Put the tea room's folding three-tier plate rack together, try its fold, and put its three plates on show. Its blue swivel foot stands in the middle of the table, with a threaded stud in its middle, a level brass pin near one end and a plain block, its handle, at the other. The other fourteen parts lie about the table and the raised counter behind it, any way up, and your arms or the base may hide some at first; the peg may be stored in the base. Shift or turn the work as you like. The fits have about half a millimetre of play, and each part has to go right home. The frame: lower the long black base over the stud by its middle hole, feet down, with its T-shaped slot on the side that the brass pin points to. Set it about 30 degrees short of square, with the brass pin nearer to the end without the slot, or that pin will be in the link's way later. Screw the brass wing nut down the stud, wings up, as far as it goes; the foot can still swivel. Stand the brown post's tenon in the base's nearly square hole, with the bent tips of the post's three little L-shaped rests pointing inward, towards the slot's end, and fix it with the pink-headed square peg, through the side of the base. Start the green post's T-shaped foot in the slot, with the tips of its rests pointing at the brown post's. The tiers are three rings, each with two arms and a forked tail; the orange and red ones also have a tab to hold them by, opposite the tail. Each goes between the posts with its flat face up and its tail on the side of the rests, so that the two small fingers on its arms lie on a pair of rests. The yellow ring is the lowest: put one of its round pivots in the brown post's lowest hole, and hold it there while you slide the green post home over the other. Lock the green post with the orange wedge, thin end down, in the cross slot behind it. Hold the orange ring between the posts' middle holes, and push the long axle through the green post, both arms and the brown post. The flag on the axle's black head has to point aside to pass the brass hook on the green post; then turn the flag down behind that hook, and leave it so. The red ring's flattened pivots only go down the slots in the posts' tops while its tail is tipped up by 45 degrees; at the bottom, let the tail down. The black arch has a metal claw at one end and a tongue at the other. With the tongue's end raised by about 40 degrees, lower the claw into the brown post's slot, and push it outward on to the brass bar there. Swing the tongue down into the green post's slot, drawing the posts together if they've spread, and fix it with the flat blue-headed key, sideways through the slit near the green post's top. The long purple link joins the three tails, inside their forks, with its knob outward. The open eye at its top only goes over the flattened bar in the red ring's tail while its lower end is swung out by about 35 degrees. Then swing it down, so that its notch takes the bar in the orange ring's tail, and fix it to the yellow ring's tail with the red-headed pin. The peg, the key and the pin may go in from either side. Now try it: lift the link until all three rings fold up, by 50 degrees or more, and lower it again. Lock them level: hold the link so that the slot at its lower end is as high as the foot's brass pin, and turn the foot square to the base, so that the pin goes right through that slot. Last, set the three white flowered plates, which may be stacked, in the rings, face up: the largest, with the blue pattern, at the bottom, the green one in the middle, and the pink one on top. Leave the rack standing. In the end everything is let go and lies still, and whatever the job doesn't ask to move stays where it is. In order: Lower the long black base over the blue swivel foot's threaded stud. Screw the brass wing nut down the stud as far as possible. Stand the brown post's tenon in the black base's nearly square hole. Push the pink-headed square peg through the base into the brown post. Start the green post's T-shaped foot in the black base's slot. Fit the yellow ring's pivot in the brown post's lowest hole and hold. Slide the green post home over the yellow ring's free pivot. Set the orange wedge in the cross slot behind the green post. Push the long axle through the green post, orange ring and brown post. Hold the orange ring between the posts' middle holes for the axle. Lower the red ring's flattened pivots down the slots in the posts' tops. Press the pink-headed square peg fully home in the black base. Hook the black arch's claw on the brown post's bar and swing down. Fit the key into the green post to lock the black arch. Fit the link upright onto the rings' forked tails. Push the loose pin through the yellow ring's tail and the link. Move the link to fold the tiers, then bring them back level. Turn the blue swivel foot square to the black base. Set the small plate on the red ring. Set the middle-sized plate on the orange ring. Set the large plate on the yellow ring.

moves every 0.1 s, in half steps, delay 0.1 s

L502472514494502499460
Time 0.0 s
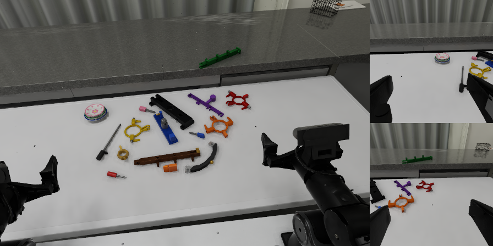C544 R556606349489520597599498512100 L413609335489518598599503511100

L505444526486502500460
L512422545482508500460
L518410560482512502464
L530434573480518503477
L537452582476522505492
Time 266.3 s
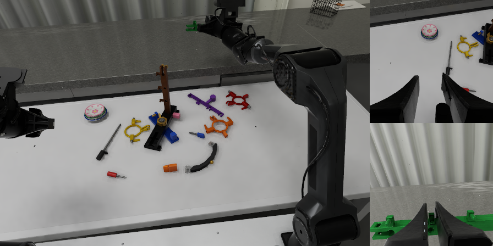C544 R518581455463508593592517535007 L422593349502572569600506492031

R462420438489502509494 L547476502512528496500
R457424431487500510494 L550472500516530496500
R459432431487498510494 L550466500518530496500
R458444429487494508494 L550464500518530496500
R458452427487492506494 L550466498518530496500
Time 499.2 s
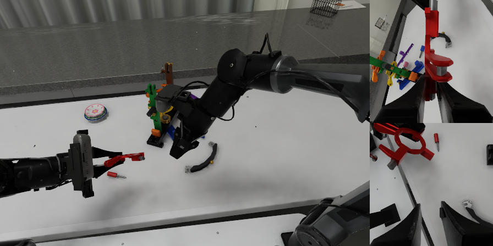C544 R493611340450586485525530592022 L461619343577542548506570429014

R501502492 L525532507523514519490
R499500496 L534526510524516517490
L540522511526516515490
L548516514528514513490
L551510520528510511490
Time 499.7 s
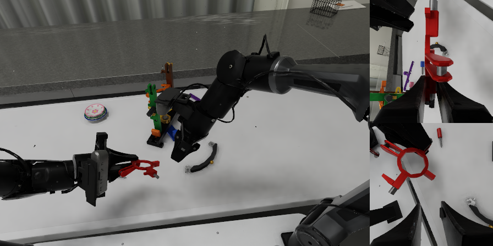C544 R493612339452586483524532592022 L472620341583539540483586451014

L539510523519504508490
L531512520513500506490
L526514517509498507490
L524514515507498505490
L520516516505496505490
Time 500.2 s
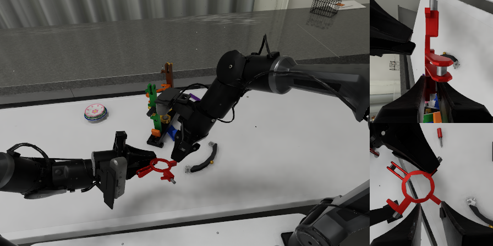C544 R493612339452586483524532592022 L481618342586535538478591466014

L516516514503496506490
L512516513502496504490
L510516513501496504490
L512514513501496504490
L514510512501498504490
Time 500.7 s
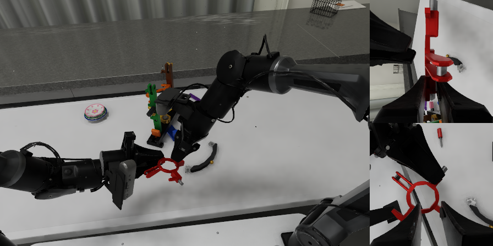C544 R493612339452586483524532592022 L485618343586533538477593472014

L507512511
L501516510497494504490
L497518510497494504490
L495518511495494505490
L495518511494494503490
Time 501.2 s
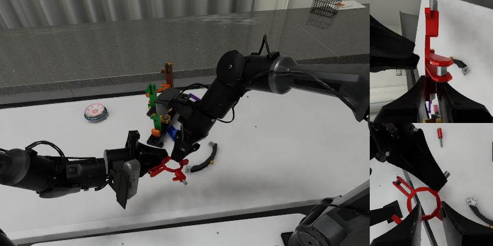C544 R493612339452586483524532592022 L487617343587532538476594475014

L495518511494492503490
L495514509496494502490
L497508504
L498504500
hold
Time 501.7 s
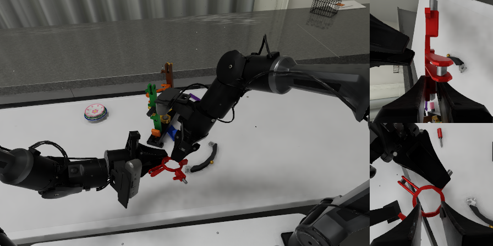C544 R493612339452586483524532592022 L487619344585534539476593472014

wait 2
R494512497
R489522493
R487528494
R489530495
R492528497
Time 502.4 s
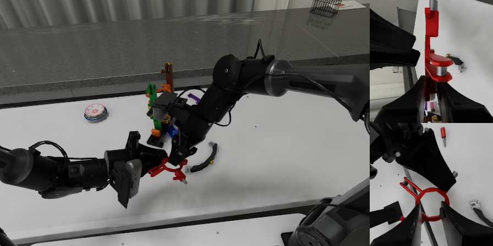C544 R491614337452586481523533592022 L486619344585534539476593472014

R494524499
R496524499
R496522497500504498500
R496522497
R498520496
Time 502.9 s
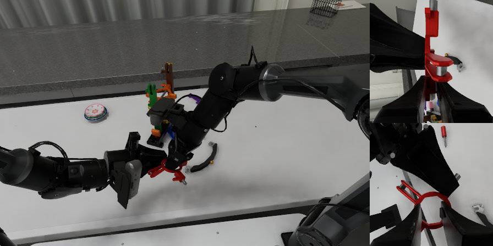C544 R489617337451586482523532592022 L486620344585535539475592472014

R499516496 L504494501
R502514498 L504490503
R501512496 L504490501
R501512496 L504490501
R502512498 L504490501
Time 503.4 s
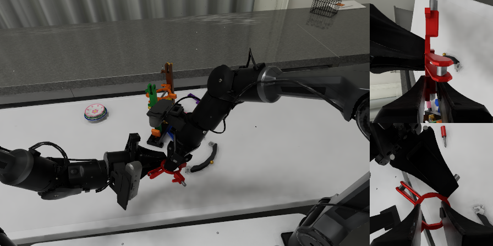C544 R489618337451586482523532592022 L486621344584536539474592471014

R502510498 L504490501
R502508498 L504488501
R502508498 L504488503
R502506498 L504488503
R502506498 L504488503
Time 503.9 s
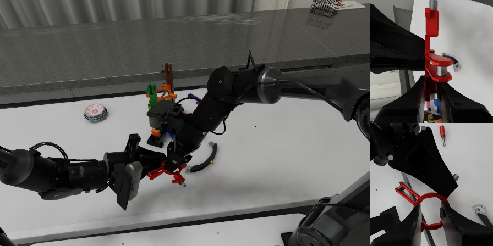C544 R489618337451586483525532591022 L486622344584537539473592471014

R501506496 L504488501
R501504496 L504488501
R502504498 L504490501
R502504498 L504490501
R501504496 L504490501
R502504498 L504490501
R502504498 L504490501
R501504496 L504490501
R501504496 L504490501
R502504498 L504492501
R502504498 L504492501
R502504498 L502492502
R501504496 L502492502
R502504498 L502494502
R502504498 L502494502
R502504498 L502494502
R502504498 L502494502
R501504496 L502494502
R502504498 L502494502
R502504498 L502494502
R502504498 L502494500
R502504498 L502494500
R502504498 L502494500
R502504498 L502496500
R502504498 L502496500
R502504498500498498479 L502496500
R502504498500498498479 L502496500
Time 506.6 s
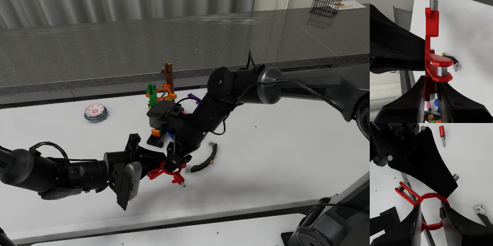C544 R489619337451586483525533591008 L486620344585535539475593472013

R504504498500498498493
R504502499 L485532496493496511490
R504502499 L487530496493496511490
R504502499 L487530496493498511490
R504502499 L487528496493498511490
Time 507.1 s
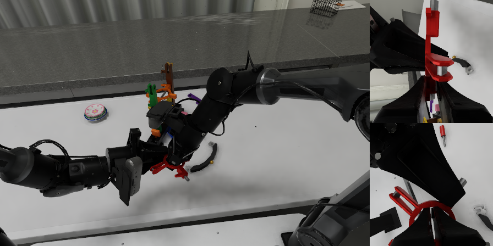C544 R488619337451586483525533591000 L488617345587530539479594475014

L488528498493498509490
L488526498495498509490
L489524495495498509490
L491522495497498508490
L492520497497498508490
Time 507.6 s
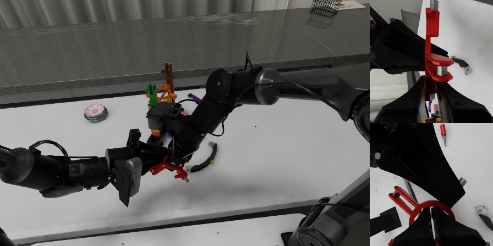C544 R488620336452586482525533591000 L487618344586532539478594473014

R502496502 L494514499497498506490
R498494502 L496510501
R498492502 L498506500
R498492500
R498494500
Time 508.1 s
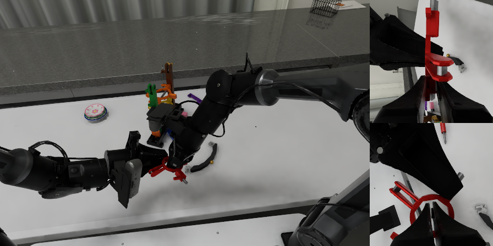C544 R489620336453586482525532591000 L487619344585534540476593472014

R498494502
R498494502
R498494500
R504484503
R511476505
R515468506
R515464508
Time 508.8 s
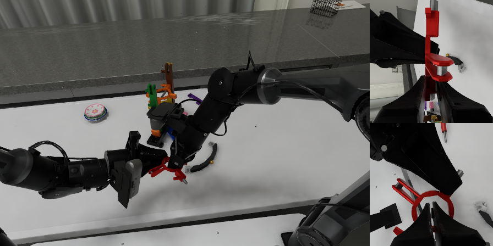C544 R491618336453586481524533591000 L486619344585535540476593471013

R515464510
R515464510
R509474507
R503484506
R499492504
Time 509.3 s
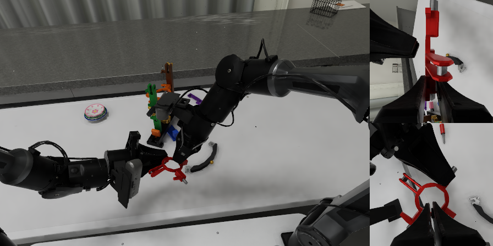C544 R493613337453586481524533591000 L486619344585535540476593471013

R499492506
R497492506
R497492506
R499494504
hold
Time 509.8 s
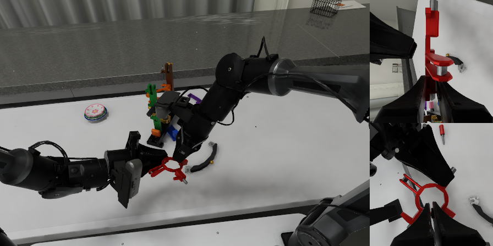C544 R493613338452586482524533591000 L486619344585535540476593471013

hold
hold
R498500502498500500540
R498500502498500500540
R500500500498500500540
R500502498498500500529
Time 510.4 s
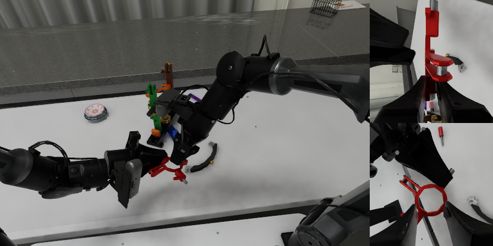C544 R493612338452586482525533591046 L486619344585535540476593471013

R500504498498500500515
hold
hold
hold
hold
hold
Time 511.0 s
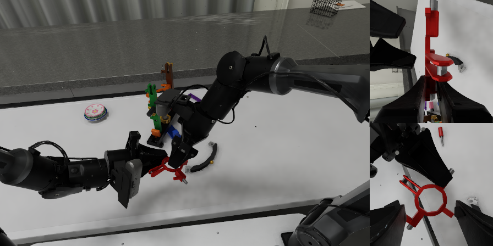C544 R493612338452586482525533591061 L486619344585535540476593471013

hold
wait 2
R494514499
R488524498
R484528498
R482524498504498499500
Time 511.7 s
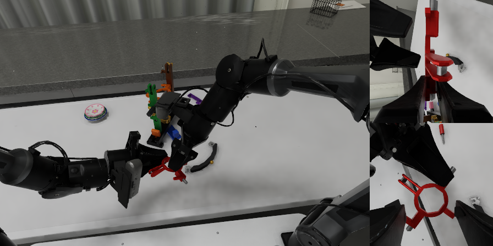C544 R493614337452586481525534591061 L486619344585535540476593471013

R484518498
R486516498
R488516500
R488516500
R488516498
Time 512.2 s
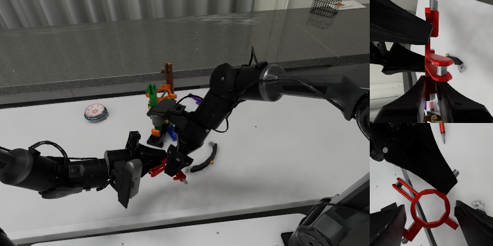C544 R490618337453586481524534591061 L486619344585535540476593471014

R490510497
R494504499
R496500501
hold
hold
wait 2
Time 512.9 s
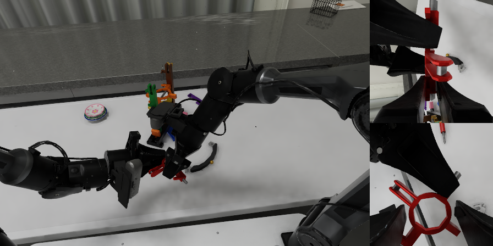C544 R489620337452586481524533591061 L486619344585535540476593471014

hold
R498500500500500500460
R500500500500500500460
R500500500500500500460
R500500500500500500460
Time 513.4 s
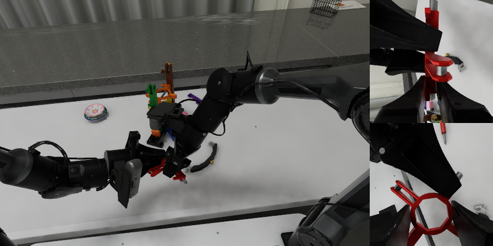C544 R489620337452586481524533591049 L486619344585535540476593471014

R500500500500500500460
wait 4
L502500500500502500514
L502500500500502500512
L500500500500500500509
hold
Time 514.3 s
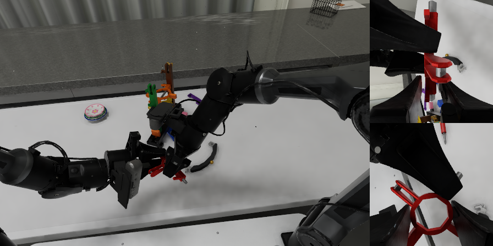C544 R489620337452586481524533591048 L486620344585535539475593472024

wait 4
L488492498
L475486495500500498500
L456478488501498496500
L445478477499496496500
R520484516500510502490 L458476489501490494500
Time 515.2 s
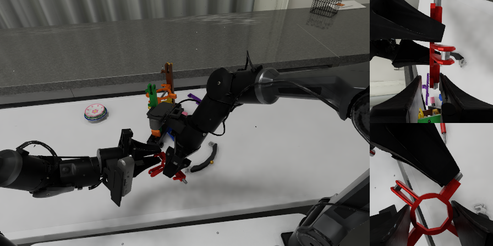C544 R489620337452586481524533591048 L480616344585533542478593472024

R542468531501520504490 L473476508501484490500
R556454539499528506490 L483478524502478488500
R562446540499532506490 L478482535500470486500
R563444538499532506490 L475482540502468486500
R556452531499528504490 L476488535501470490500
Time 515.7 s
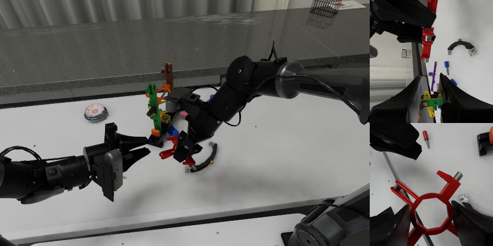C544 R497613344447584490537533587048 L476612348580526554488595471024

R553450535501532506490 L470492536501468490500
R552446542501536508490 L467496539499466492500
R539454535503530506490 L472502530497472494500
R520448546503530510490 L472502532498472496500
R505442558504532514490 L469504538500470498500
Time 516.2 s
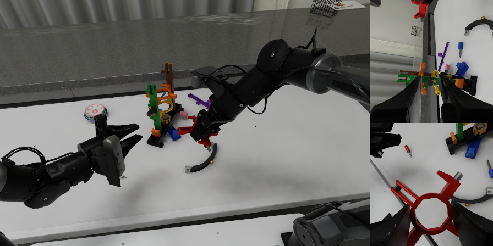C544 R507605351443582502553535577048 L470609356568520571503596471024

R499446555504528514490 L474502534500474498500
R484448563504528516490 L479494537502474498500
R471450574504528518490 L483482541506476497500
R465452585505532520490 L484480544506474497500
R459458590505532520490 L486478544506474497500
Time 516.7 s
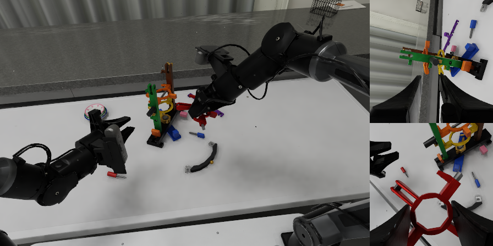C544 R506597361439578513563538568048 L464609364551519584511595471024

R458460592507532519490 L488476544508476497500
R456460592509532519490 L490474546508476497500
R454460593509532519490 L494468545510476497500
R452460593511532519490 L498464547510476497500
R453460589511530519490 L499462542512478496500
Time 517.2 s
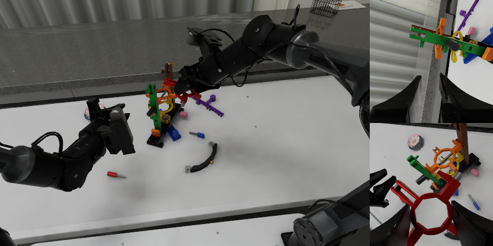C544 R497594377436573525571544555048 L459606374533517593520595476024

R451458589513530521490 L501462542512480496500
R451456589515530522490 L504460544512480496500
R458454580515528520490 L507460539512482496500
R461454572515526520490 L511462535510484499500
R464454565517524520490 L512464529510486499500
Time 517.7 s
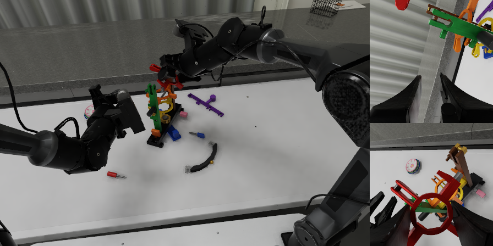C544 R486595391435567536575551542048 L457601384513513598528595484024

R469452558518520518490 L513466524510490499500
R477450553518518518490 L515466520510494501500
R487454540518514514490 L516466518508496501500
R498458531518512512490 L518466518508496501500
R503462524517508508490 L518468516508498501500
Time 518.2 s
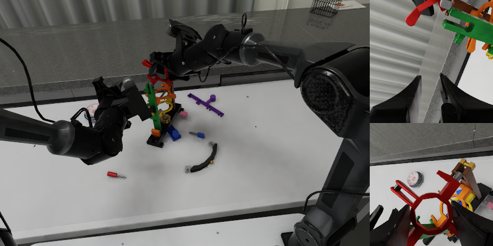C544 R481596397434563542575555537048 L457600389503512599532594488024

R505470520517508506490 L520468514508500501500
R506474517517506504490 L520468512510500501500
R508474517517506504490 L522468511510500503500
R508476515516506502490 L519468510510502503500
R510476515514506500490 L519468506508506503500
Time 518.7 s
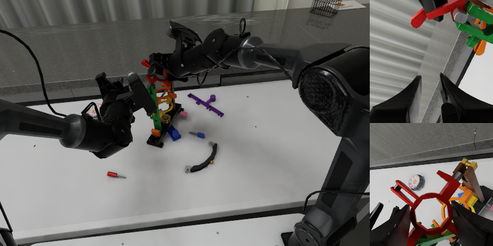C544 R480597399433560544574557537048 L457599392495512599535593491024

R510476513514504500490 L521468503509508505500
R509476511512502500490 L520470501509510505500
R509476511512502498490 L522472499509510505500
R509476511512504498490 L522472499509510505500
R509476511512504498490 L522472499509510505500
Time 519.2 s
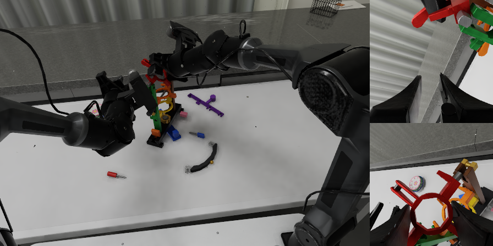C544 R480597399433559545574557537048 L457598392494512599535593491025

R509476509512502498490 L518474500509510505500
R507478509510502499490 L512478500506508503500
R505480505508502501490 L508484499504504501500
R504482503 L502492500
R502484502
